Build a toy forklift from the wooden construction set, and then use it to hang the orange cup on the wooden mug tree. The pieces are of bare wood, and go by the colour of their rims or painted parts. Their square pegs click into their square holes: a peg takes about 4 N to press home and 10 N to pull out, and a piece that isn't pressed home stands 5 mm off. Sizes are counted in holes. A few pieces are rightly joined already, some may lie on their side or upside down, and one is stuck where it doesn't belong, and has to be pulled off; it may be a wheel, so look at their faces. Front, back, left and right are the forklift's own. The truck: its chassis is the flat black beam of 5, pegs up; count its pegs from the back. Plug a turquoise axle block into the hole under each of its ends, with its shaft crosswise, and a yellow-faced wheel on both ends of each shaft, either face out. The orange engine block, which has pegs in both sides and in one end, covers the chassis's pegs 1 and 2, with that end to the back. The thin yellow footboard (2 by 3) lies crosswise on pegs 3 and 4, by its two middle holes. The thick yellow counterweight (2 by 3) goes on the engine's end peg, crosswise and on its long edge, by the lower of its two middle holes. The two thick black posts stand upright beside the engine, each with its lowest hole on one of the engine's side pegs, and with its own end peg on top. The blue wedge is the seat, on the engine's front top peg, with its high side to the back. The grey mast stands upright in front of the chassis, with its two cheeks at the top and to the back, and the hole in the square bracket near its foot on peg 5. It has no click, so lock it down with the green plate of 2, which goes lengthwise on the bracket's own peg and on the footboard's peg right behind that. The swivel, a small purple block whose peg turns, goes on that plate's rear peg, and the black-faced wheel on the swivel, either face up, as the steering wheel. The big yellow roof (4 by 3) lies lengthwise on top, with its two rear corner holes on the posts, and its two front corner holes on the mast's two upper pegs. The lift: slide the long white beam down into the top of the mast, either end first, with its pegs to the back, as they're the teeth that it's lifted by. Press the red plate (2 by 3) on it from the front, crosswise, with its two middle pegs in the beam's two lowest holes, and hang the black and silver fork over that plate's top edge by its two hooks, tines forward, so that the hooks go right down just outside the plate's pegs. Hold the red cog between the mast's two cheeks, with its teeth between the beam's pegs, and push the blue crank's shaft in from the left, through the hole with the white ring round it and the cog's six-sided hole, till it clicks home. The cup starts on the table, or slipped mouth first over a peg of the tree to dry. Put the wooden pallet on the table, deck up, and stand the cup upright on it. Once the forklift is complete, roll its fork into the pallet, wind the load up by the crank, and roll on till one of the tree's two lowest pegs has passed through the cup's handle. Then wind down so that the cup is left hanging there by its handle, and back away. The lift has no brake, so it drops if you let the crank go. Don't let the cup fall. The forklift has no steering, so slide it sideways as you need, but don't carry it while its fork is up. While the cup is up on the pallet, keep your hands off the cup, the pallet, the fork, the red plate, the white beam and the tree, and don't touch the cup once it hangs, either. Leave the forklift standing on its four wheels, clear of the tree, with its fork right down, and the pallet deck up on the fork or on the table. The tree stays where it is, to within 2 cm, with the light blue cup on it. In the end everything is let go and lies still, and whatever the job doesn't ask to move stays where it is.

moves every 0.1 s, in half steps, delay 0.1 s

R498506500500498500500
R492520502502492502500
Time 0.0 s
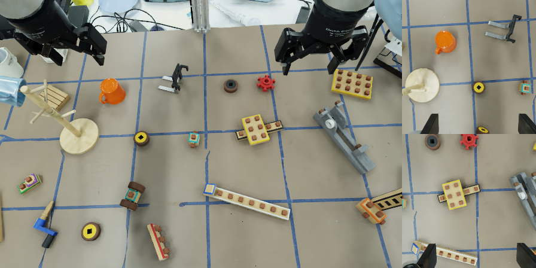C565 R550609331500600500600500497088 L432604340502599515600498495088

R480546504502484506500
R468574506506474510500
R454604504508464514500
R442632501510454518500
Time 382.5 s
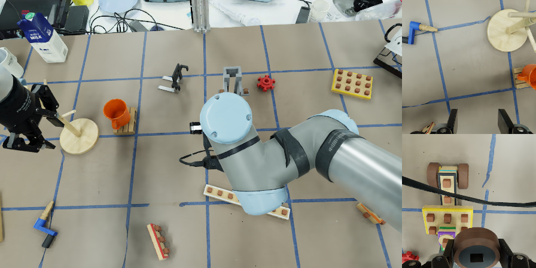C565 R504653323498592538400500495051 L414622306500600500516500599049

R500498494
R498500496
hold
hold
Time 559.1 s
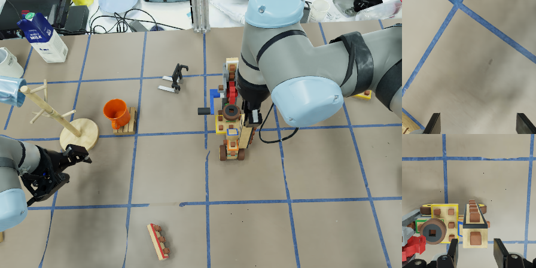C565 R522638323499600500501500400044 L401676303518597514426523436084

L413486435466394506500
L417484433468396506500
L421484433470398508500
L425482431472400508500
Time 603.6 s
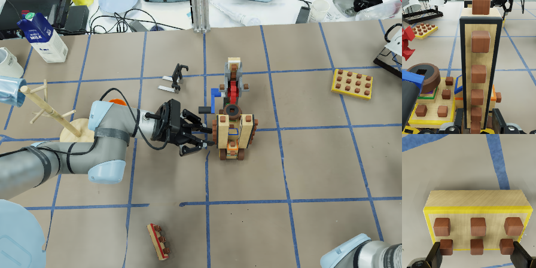C565 R647688294452586517467500406077 L501668324587550501501500400036

R502496500500500500460
R502496500
hold
hold
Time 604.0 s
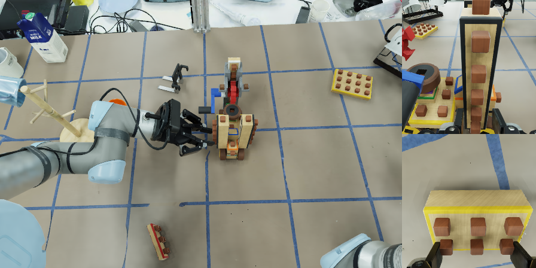C565 R647688294452586517467500406077 L501668324587550501501500400036

hold
R504464500
R504430500
R502432500
R502446500
R500466500
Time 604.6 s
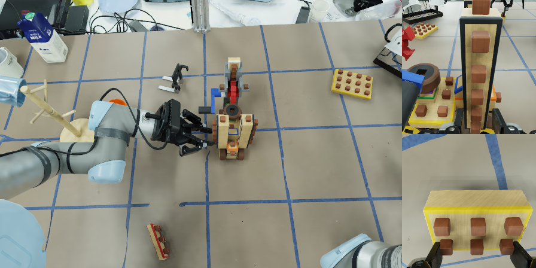C565 R647682294452586517467500406077 L501668324587550501501500400036

R500482500
R500492500
hold
hold
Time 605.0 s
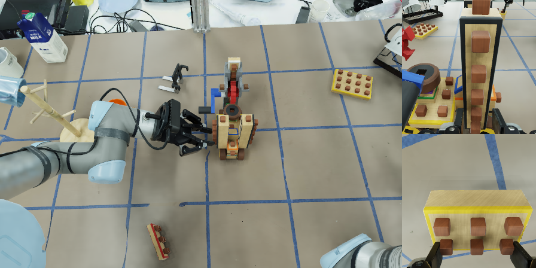C565 R647679294452586517467500406077 L501668324587550501501500400036

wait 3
R500472500
R500442500
R500412500
R500394500
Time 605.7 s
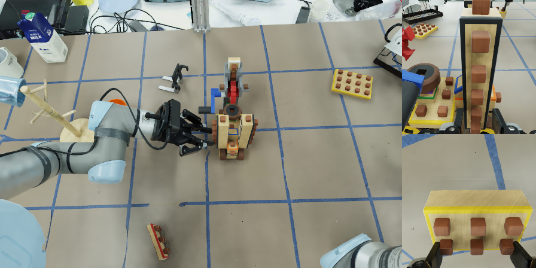C565 R647676294452586517467500406077 L501668324587550501501500400036

R500414498
R500438498
R500464498
R500482500
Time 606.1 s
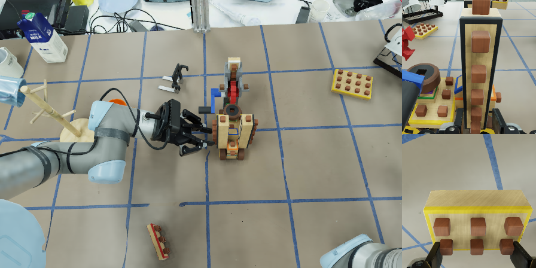C565 R647666294452586517467500406077 L501668324587550501501500400036

R500492500
hold
hold
hold
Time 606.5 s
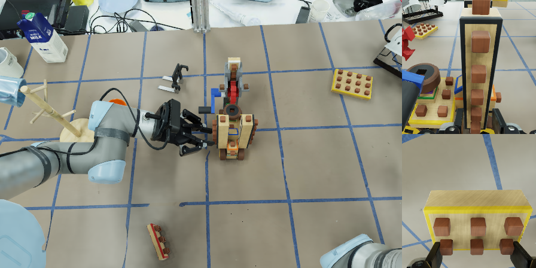C565 R647664294452586517467500406077 L501668324587550501501500400036

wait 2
L482460500
L464420500
L448382501
L436358501
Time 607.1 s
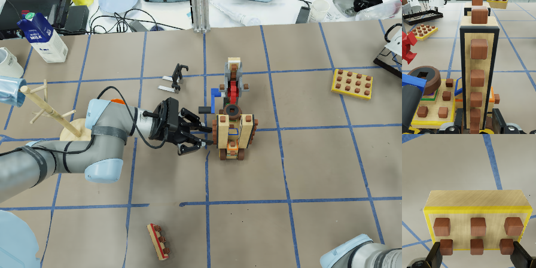C565 R647664294452586517467500406077 L499664324587550501501500400036

L432344499
L428338499
L446376499500500500464
L462414498500500500464
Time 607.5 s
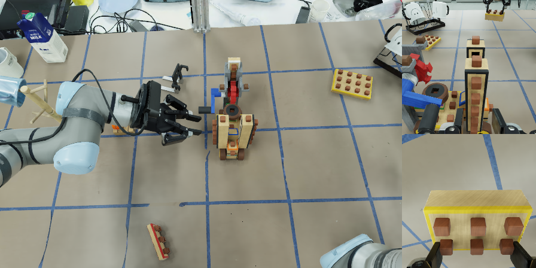C565 R647664294452586517467500406077 L491647324587550501501500400036

L478452498500500500464
L488476498
L494488500500500500471
L496494500502500500488
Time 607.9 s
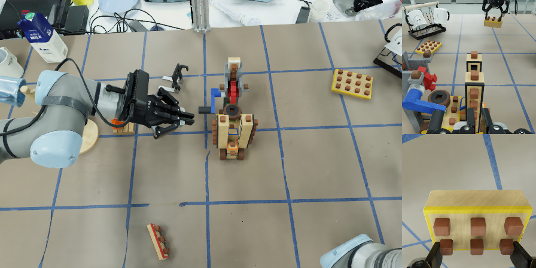C565 R647664294452586517467500406077 L488639323587550501501500400006

hold
hold
hold
hold
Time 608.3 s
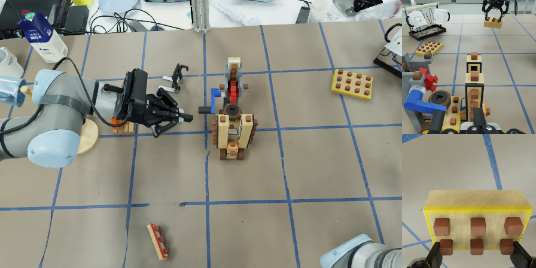C565 R647664294452586517467500406077 L487638323587550502501501400000

hold
L502504500
L502504500
hold
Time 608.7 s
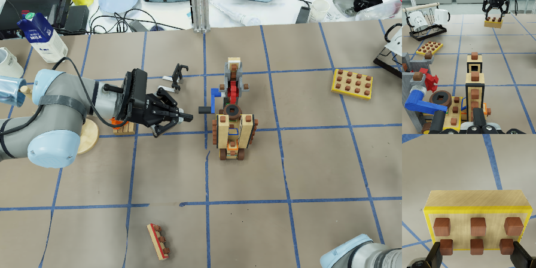C565 R647664294452586517467500406077 L487638324587550502501501400000

hold
hold
hold
hold
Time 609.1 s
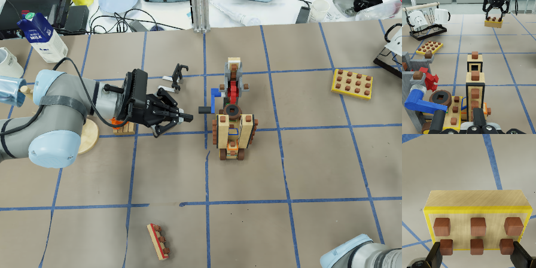C565 R647664294452586517467500406077 L487638324587550502501501400000

hold
L500500506498500502500
L498504526498502506500
L499510554496506514500
L499518588494510522500
L499530618494514530500
L501540642492516536500
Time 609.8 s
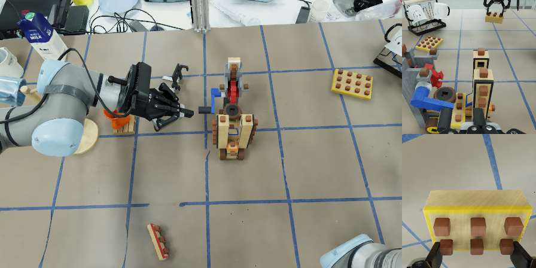C565 R647664294452586517467500406077 L488640329584554499499499400000

L504550656492518540500
L508558662492520542500
L510564658492522544500
L511566646494520542500
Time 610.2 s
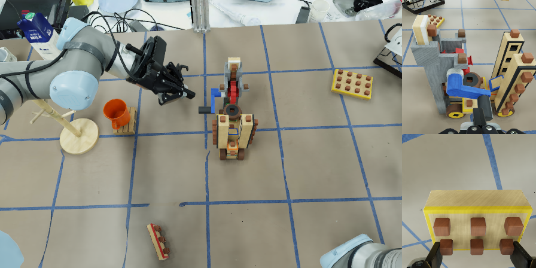C565 R647664294452586517467500406077 L488645347574566491492495400000

L511564628496520538500
L509558604496516532500
L507544576498512524500
L504530548498508516500
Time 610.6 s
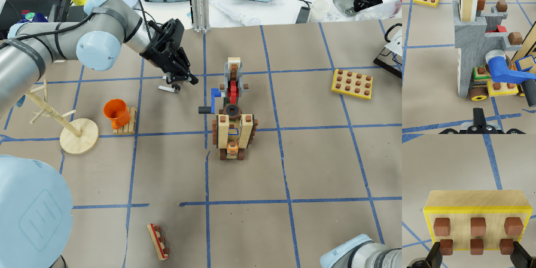C565 R647664294452586517467500406077 L489653363562577484485491402000

L502516528500504510500
L500508516
L500502508
L500500504
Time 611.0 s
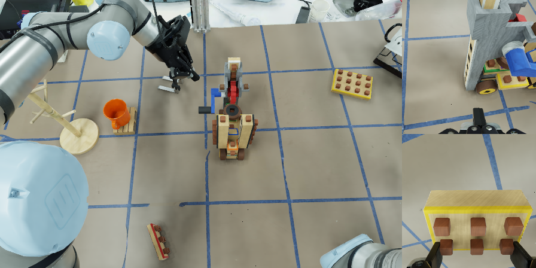C565 R647664294452586517467500406077 L490656367557580482483490402000

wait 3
L504502504498502500500
L514510512494502500500
L532522520488504502500
L552536527482508506500
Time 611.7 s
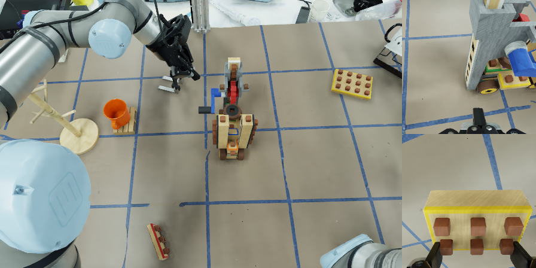C565 R647664294452586517467500406077 L490656368557580481483489402000

L572552531476510508500
L588566529472512510500
L598578521468514512500
L602584511468514512500
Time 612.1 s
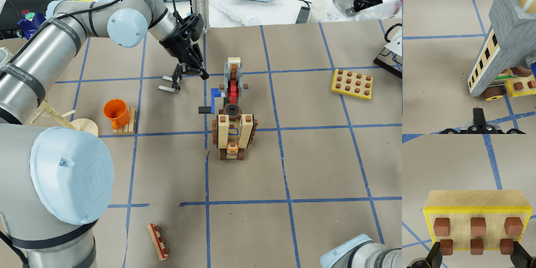C565 R647664294452586517467500406077 L498662372553580472480480404000

L602586499468514514500
L594584487470512514500
L580574481476510512500
L560558481482508510500
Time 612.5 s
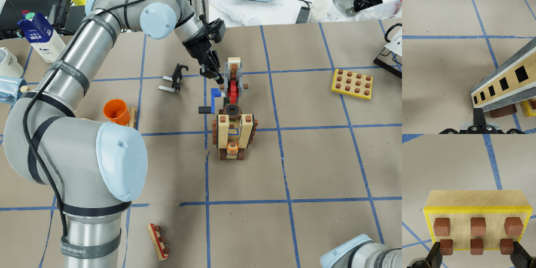C565 R647664294452586517467500406077 L510672373547578459476466409000

L538538486488506506500
L522522490492504504500
L510512494
L504506496
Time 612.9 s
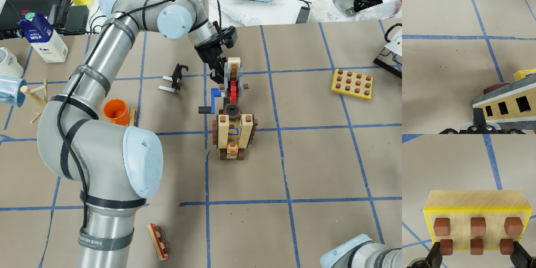C565 R647664294452586517467500406077 L516677371543577453475460412000

L502504498
hold
hold
hold
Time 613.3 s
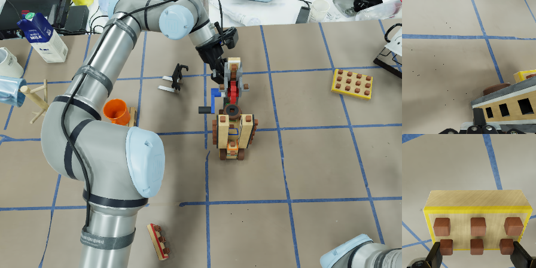C565 R647664294452586517467500406077 L516678371542577452475459412000

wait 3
L500498496
L500498494
L500498492
L500494490
L500492490
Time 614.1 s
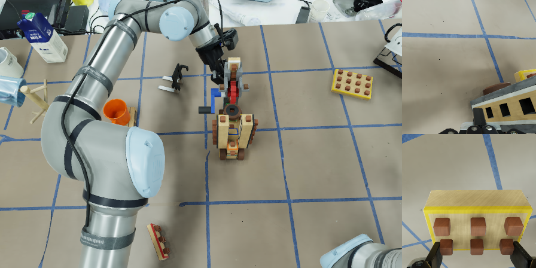C565 R647664294452586517467500406077 L516679370542577452475459413000

L500492490
L500492492500500498500
L500492492
L502492492
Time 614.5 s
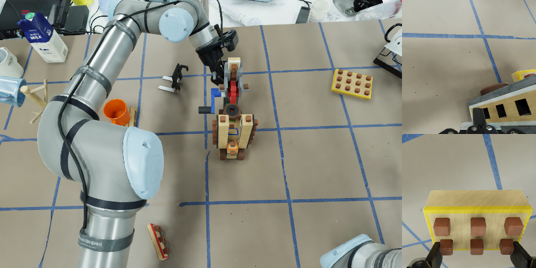C565 R647664294452586517467500406077 L516678369543576452475459413000

L500492492
L500494492
L500494492
L500494492
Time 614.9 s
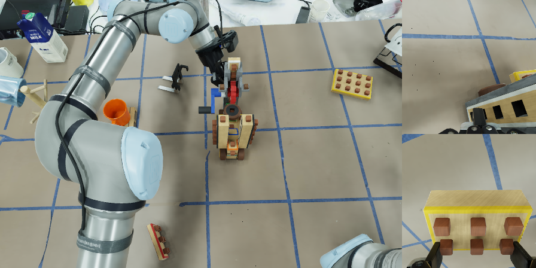C565 R647664294452586517467500406077 L516678368543576451474459413000

L500492492
L500492494500502500500
L500492496
L500494498
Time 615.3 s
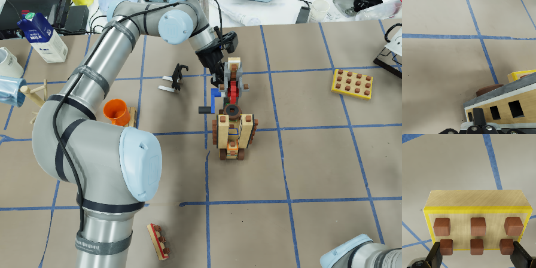C565 R647664294452586517467500406077 L516678367543576451474459413000

L500494500
L500496500
hold
hold
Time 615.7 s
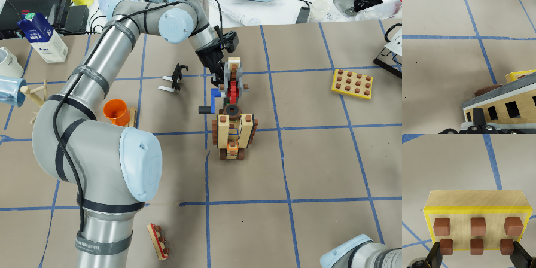C565 R647664294452586517467500406077 L516677367543576451474459413000

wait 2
R492504502500496496490
R470514504500484488490
R440528511498468474490
R406542513498448460490
R376552515497432444490
R358554513499420434490
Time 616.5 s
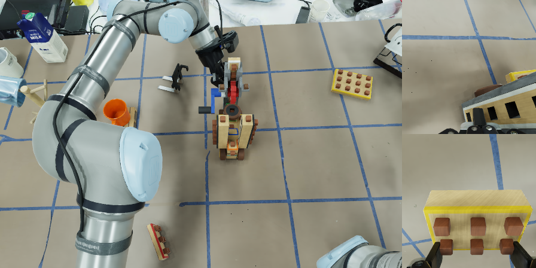C565 R641667295459590511478502402077 L516677367542576451473459413000

R348550510503412426490
R348542504507410422490
R354530497511414424490
R370518493515424430490
